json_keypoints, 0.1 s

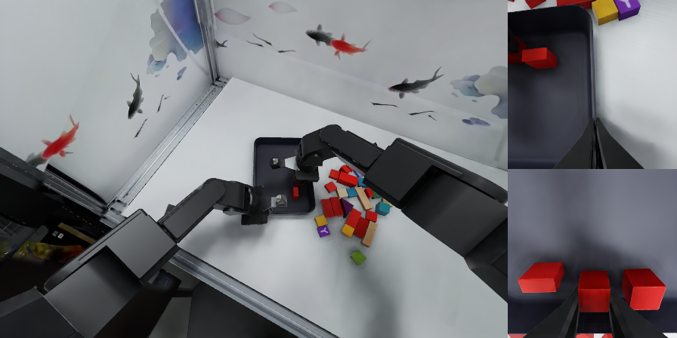R 549 -126 32, 0 2 -100, 100 -3 0, 28. L 434 -22 34, 6 -58 -81, -99 3 -10, 3. Base. Camera 218 24 682, 49 0 -87, 0 -100 0
{"right": {"points": [548.6, -127.8, 151.6, 525.3, -125.3, 31.5, 573.0, -126.6, 31.8]}, "left": {"points": [426.9, 47.6, 131.9, 423.1, -21.3, 33.1, 445.8, -22.1, 35.4]}, "base": [0.0, 0.0, 0.000]}

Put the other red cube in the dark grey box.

{"right": {"points": [549.7, -127.8, 151.6, 528.5, -125.6, 31.6, 572.0, -126.8, 31.8]}, "left": {"points": [426.9, 47.7, 131.7, 424.6, -21.2, 32.9, 444.5, -21.9, 35.0]}}
